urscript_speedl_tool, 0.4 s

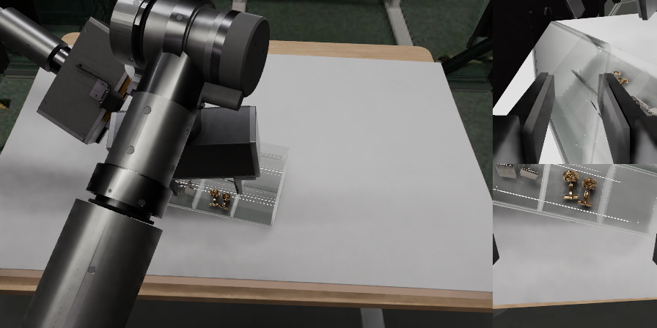R -42 488 376, 10 96 25, 99 -10 -2, 80. L -105 468 463, 84 35 -41, -53 67 -51, 23. Camera 585, 2 76 65, 100 -2 0

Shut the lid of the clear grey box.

speedl(in_tool([-0.032, -0.008, -0.019, 0.00, 0.00, 0.00]), a=5) # right
rq_move(0) # right
speedl(in_tool([-0.005, 0.044, 0.021, 0.03, -0.12, 0.53]), a=5) # left
rq_move(184) # left
